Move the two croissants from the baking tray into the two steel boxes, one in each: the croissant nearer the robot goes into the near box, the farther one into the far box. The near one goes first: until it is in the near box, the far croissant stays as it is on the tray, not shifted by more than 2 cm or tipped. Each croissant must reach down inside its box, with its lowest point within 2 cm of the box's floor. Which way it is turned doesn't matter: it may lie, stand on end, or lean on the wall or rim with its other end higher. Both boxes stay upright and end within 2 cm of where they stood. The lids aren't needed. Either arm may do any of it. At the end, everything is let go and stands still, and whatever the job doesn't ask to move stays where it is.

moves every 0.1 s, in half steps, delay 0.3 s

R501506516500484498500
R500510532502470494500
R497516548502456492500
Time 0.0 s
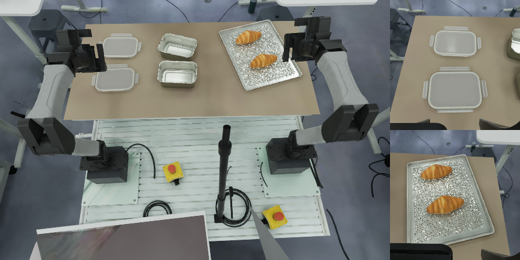C567 R597692412497570571600499505073 L396694403498571570600499503074

R495524558501448490500
R493532560501442490500
R491532558501440490500
R489532555502438492500
R489530555502438492500
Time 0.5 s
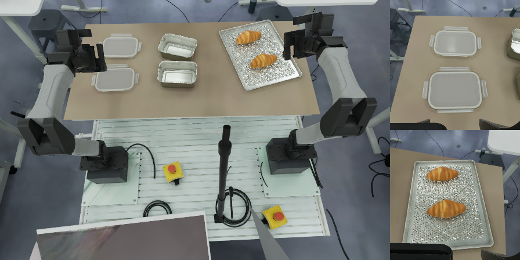C567 R598693418488569571598495522073 L396694403498571570600499503074

R489532553502438492500
R489536551503438490500
R489540547501438490500
R490546539496438492500
R490552533494438492500
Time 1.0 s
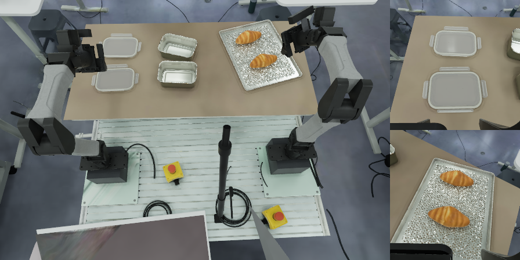C567 R598696429469569566585488552073 L396694403498571570600499503074

R491558525490438491500
R489564519488440491500
R489566517488440493500
R491568514488440493500
R493570512486440493500
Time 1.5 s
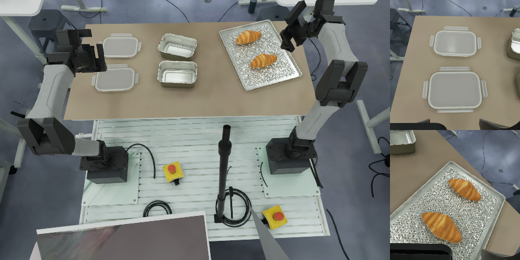C567 R598700443453569555558478578073 L396694403498571570600499503074

R494572508486440493500
R492574504486442495500
R491564485484456499500
R491564479484460499500
R491562477484464499500
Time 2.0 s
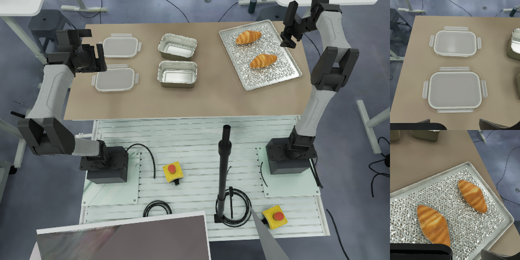C567 R598707452443573539527472592073 L396694403498571570600499503074

R493560486484464499500
R493558482484474501500
R493558476482476503500
R494554472482478503500
R493554478484478503500
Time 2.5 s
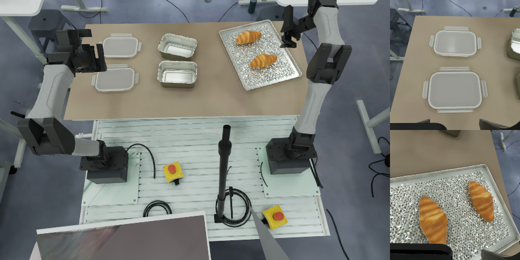C567 R598711454440575528507470595073 L396694403498571570600499503074

R493556478484480503500
R493558478482480503500
R495554478482482503500
R495548478484488503500
R496544474482492505500
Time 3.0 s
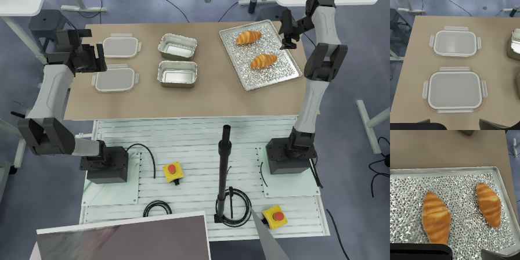C567 R598715454439577521495470595073 L396694403498571570600499503074

R496540474482496505500
R495538476482496505500
R497538478484498505500
R497538480484498505500
R497536482486498505500
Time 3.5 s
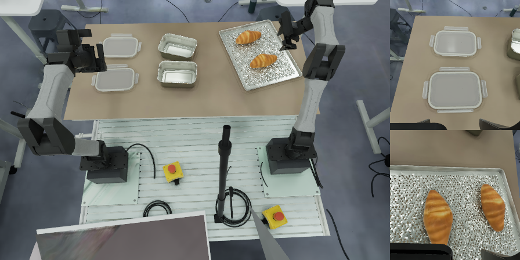C567 R598716454439577517489470595073 L396694403498571570600499503074

R497528484488500505500
R499516490492500504500
R498504494
R498502496
hold
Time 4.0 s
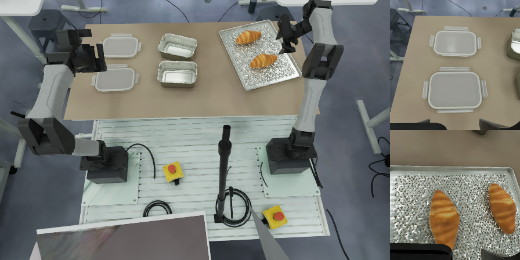C567 R597720452438577512489476596073 L396694403498571570600499503074

hold
hold
R500526500498498498500
R500550498494494498500
R496574500490494495500
R492584506490492493500
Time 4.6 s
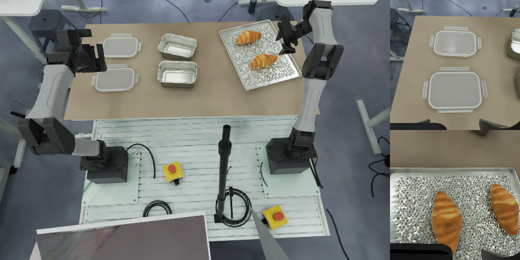C567 R597721451437577510489478597073 L396694403498571570600499503074

R484580507488494493500
R479572509490496493500
R467550508494496492500
R461528510496496492500
R465512510498498492500
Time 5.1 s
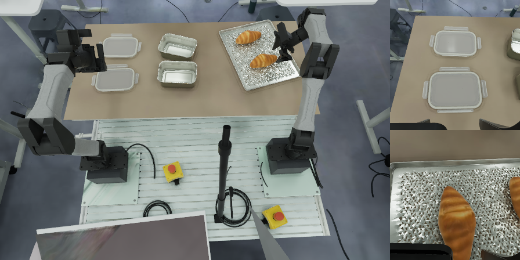C567 R596736448435576499487490599073 L396694403498571570600499503074

R471510508498500492500
R485506511500502492500
R495502514502504492500
R499502516504504492500
R501502516504502492500
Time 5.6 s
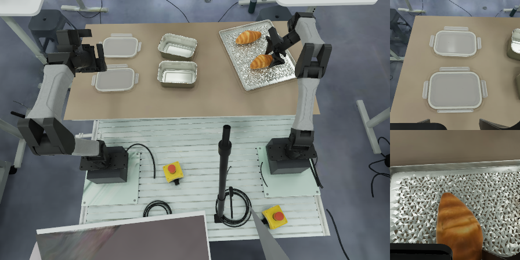C567 R589740447436576493484495599073 L396694403498571570600499503074

R501502516506502492495
R501500516506500492495
R499500514506500492493
R500498508504500494493
R500496506502500496493
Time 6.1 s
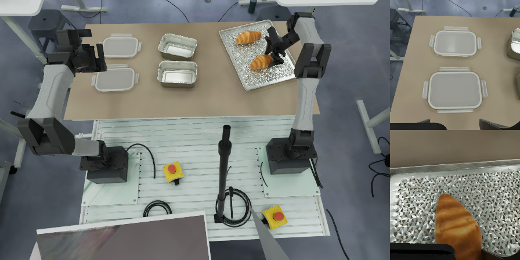C567 R589740448436577495485495599066 L396694403498571570600499503074

R502494504502500498493
R492468502502500500495
R482440499504502500493
R450414491500510502493
R421396477492516504495
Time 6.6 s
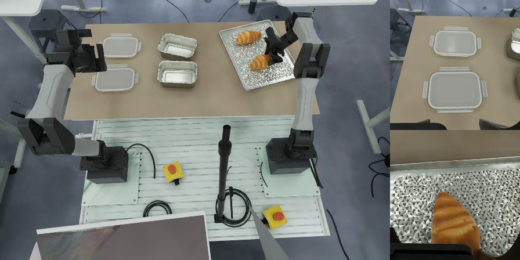C567 R589740449439579495485495599056 L396694403498571570600499503074

R408386471492520504495
R408380471494524506507
R418388471496526506500
R427404476496528506500
R429422478494528506500
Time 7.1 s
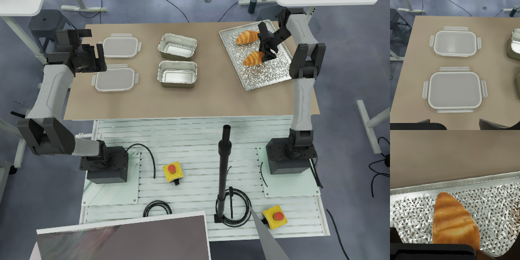C567 R575730447439579496491498600055 L396694403498571570600499503074

R427430480492526506500
R427430478492526506500
R427422478496526506500
R431408484500526506500
R433398488504526506500
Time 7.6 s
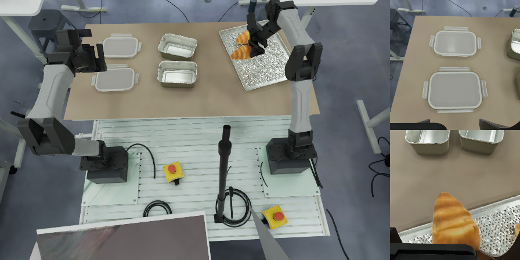C567 R560721443439579499505505600055 L396694403498571570600499503074

R444404491504522506500
R456414491506520504500
R478434493504514504500
R496452492502510502500
R504456496504506502500
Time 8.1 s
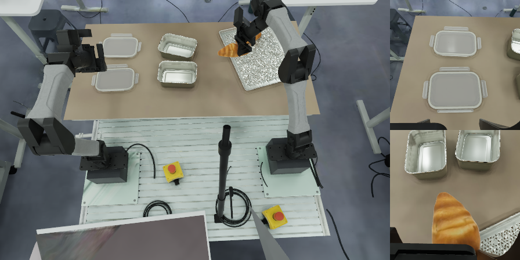C567 R546712441438578504517508598055 L396694403498571570600499503074

R506460494506504502500
R506466492
R507468490
R507470490
R504476492
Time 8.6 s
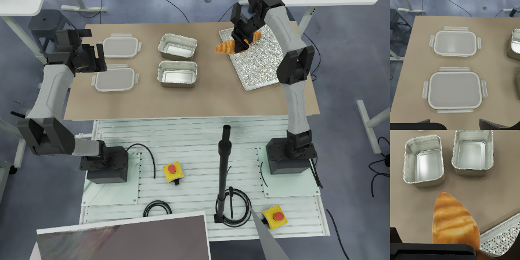C567 R545710441438578507521508597055 L396694403498571570600499503074

R502488492
R500500496
R500510498
R500510500
R498510500
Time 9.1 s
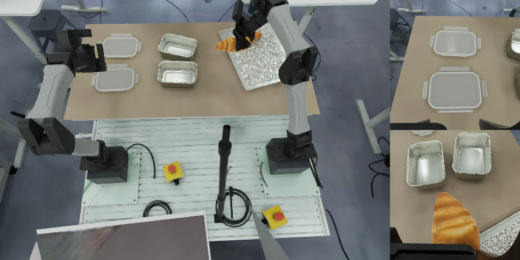C567 R545704440438578509521505598055 L396694403498571570600499503074

R498510500
R498510500
R500508500
R500508500
R498508500
R498508500
R472508492496502500500
R447508487494506500500
R423508485494510502500
R405510484496510500500
R402514492498514500500
R410520499500516500500
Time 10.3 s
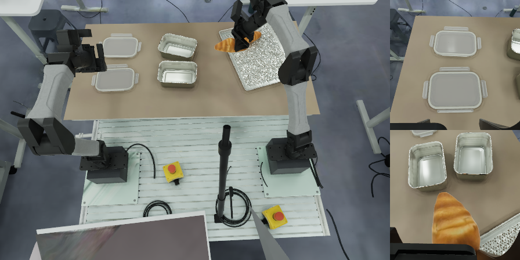C567 R542704438438578508523508597055 L396694403498571570600499503074

R415522507500518500500
R415522509502520500500
R413524507502520500500
R409518507504520500500
R405510509506518504500
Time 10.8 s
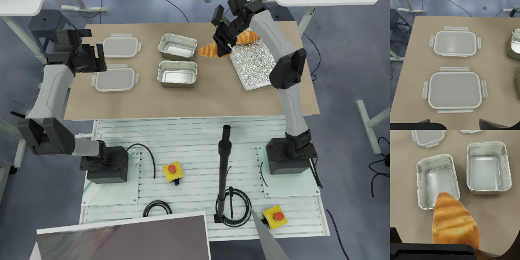C567 R522707432438578507527513595055 L396694403498571570600499503074

R405506511508518506500
R409510509508520506500
R409516507510520509500
R408518505509520511500
R405520507509518513500
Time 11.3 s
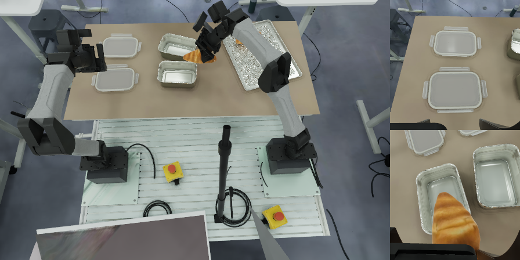C567 R505711428439579510534515593055 L396694403498571570600499503074

R405526507509518513500
R407538509507518510500
R423554512506518506500
R437564512504516504500
R461566518502512502500
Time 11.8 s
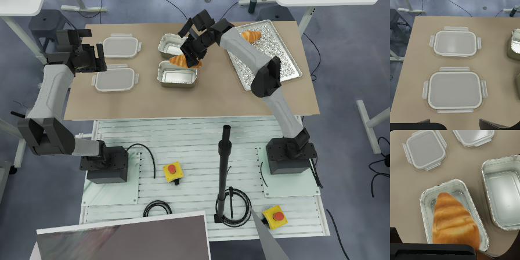C567 R491715425437576515540515590055 L396694403498571570600499503074

R477570521500510498500
R487574519500508496500
R491574516498506494500
R491556516
R489542515502504498500
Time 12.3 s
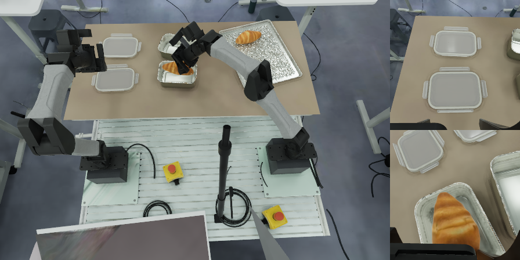C567 R482727424439577517545516588055 L396694403498571570600499503074

R489526515
R489516515506502502500
R489504515508502502520
R487498515508502504520
R489500513508502502512
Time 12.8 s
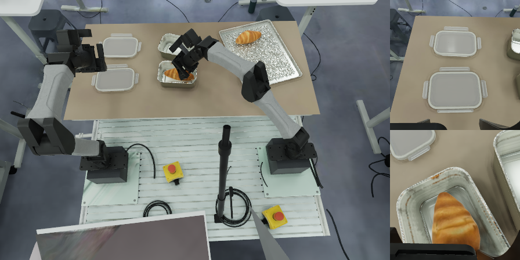C567 R483737424442580515547517587055 L396694403498571570600499503074

R491500514506502502500
R491500512506502502500
R494502508
R496474508506500504500
R500450508506500506500
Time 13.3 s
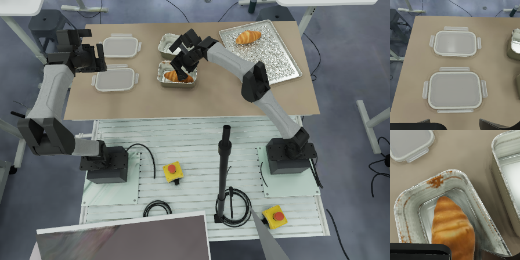C567 R482737425442579517547516587074 L396694403498571570600499503074

R513414515507506510500
R527378524509512513500
R548364531505524512500
R568348542503536512500
R564368536503532510500
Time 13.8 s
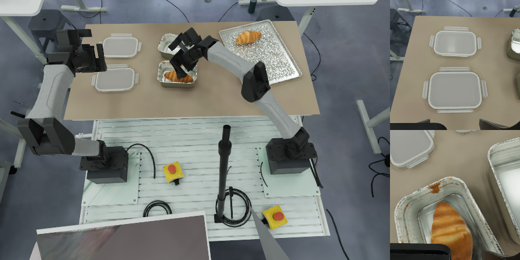C567 R481734427440577520548515587074 L396694403498571570600499503074

R566382530502532508500
R567398522498532506500
R561418512496528502500
R558430503494524502500
R548438499496516500500
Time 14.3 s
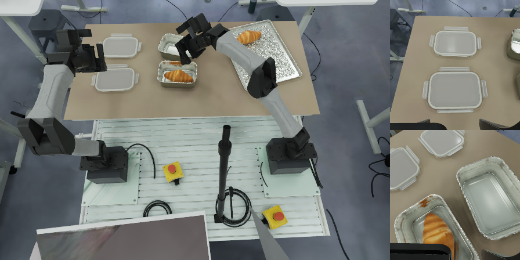C567 R488719436440573533561515578074 L396694403498571570600499503074

R538438494498510502500
R531440490500506502500
R525440487
R525440487
R525446487
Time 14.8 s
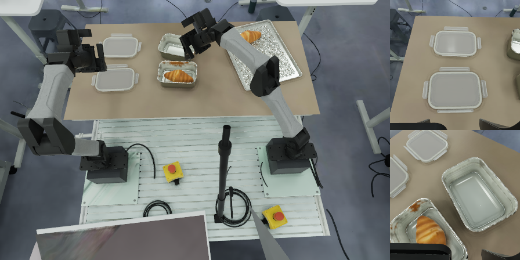C567 R493716438444574537569517571074 L396694403498571570600499503074

R523456489
R517474491
R510496495
R504514494494500496500
R500520496494500496500
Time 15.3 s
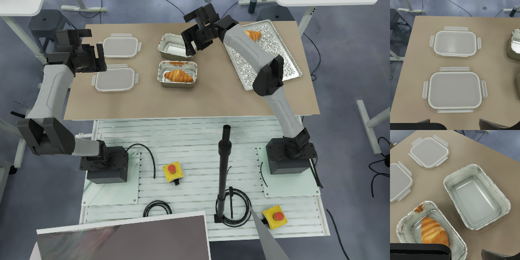C567 R495707438442571540569517570074 L396694403498571570600499503074

R498514500
R494512506
R492514508
R492518506
R492516506
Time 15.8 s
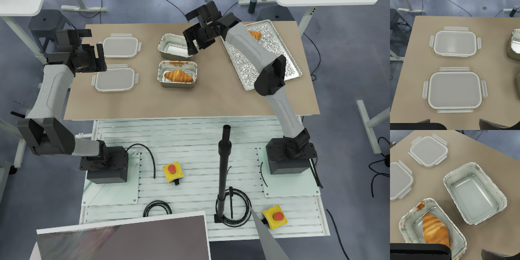C567 R497706436443573539570518569074 L396694403498571570600499503074

R494510504
R496502502
R498496500
R498494500
R498494500
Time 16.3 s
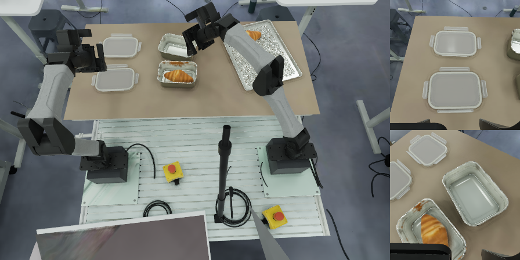C567 R496709437444574538570518569074 L396694403498571570600499503074

R498494500
hold
hold
hold
hold
R504502502500502500500
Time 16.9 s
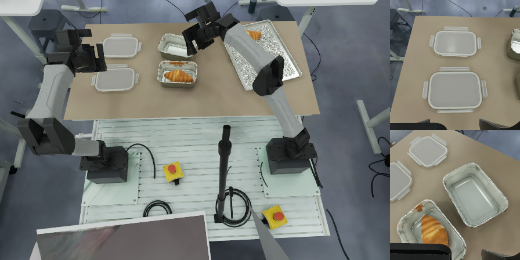C567 R496708437443573539570518569074 L396694403498571570600499503074

R515508511496512500500
R531514526492526500500
R550522543488544499500
R573530562486562499500
R592538577484578501500
R605546584482590503500
R617554587482598505500
R625560587484604505500
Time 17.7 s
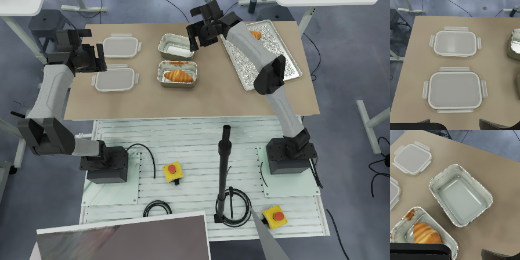C567 R502708443451574546582522553074 L396694403498571570600499503074

R633564584488608507500
R640560580491610510500
R642550576497610510500
R640536574505608512500
R638532566509602511500
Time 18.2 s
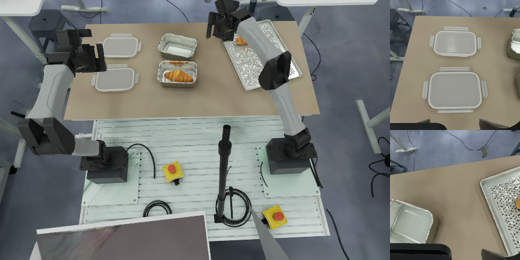C567 R527715462486577562595528488074 L396694403498571570600499503074

R633524556513594511500
R622516545516582509500
R604514536516570507500
R583518523512554503500
R555520513506538502500
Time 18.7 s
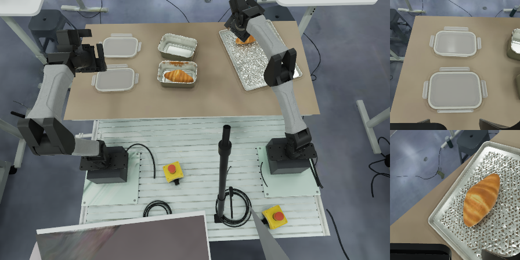C567 R550719474518573566573535441074 L396694403498571570600499503074

R532526504500522500500
R516526499498512498500
R510520497496506498500
R510512497
R508512496
